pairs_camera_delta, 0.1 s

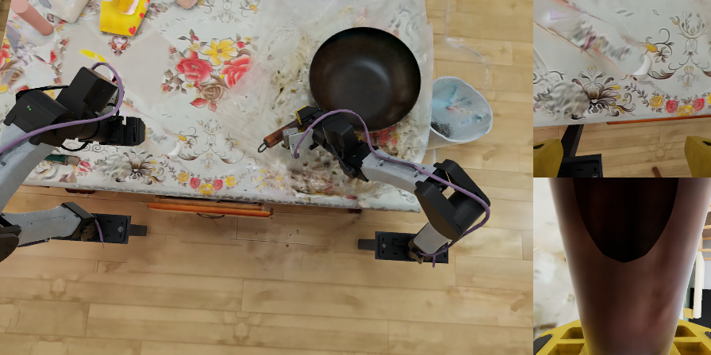R 91 -172 996, -58 -56 59, -11 -66 -74, 23. L -338 -104 817, 9 -2 100, 99 5 -9, 79. Camera 1036, 4 -17 -98

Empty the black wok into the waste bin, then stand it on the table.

R: position x=+9 y=-1 z=+15 rotation rx=+1.9 ry=+4.0 rz=+0.9 grip=-23 | L: position x=+0 y=+0 z=+0 rotation rx=-0.1 ry=-0.1 rz=-0.1 grip=+1
